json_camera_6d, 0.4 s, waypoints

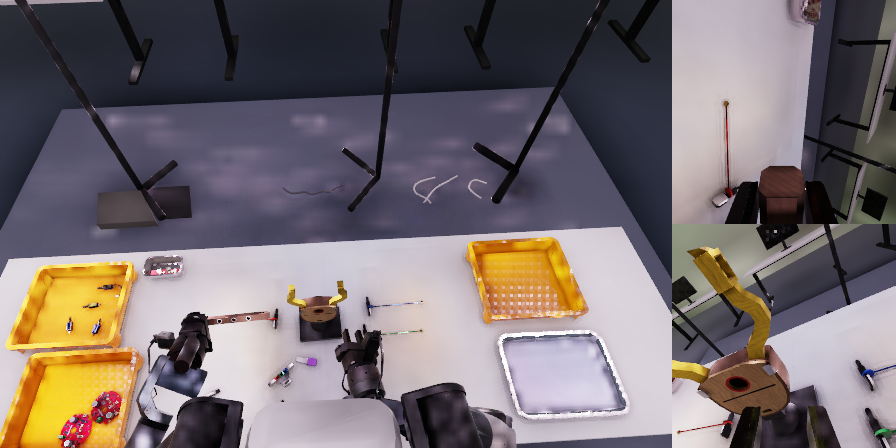R 45 313 1142, -20 -65 73, 89 19 41, 27. L -391 288 1164, -8 -27 96, -8 -96 -28, 26. Camera 1317, -1 -57 -82
{"right": {"position": [0.045, 0.313, 1.142], "rotation": [0.408, -0.735, -0.541, 0.891, 0.192, 0.411], "gripper": 0.027}, "left": {"position": [-0.391, 0.288, 1.164], "rotation": [-0.994, 0.094, -0.056, -0.075, -0.957, -0.279], "gripper": 0.026}}

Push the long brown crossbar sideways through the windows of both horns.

{"right": {"position": [0.045, 0.313, 1.142], "rotation": [0.408, -0.735, -0.542, 0.891, 0.192, 0.411], "gripper": 0.026}, "left": {"position": [-0.381, 0.237, 1.128], "rotation": [-0.993, 0.105, -0.057, -0.055, -0.824, -0.564], "gripper": 0.000}}
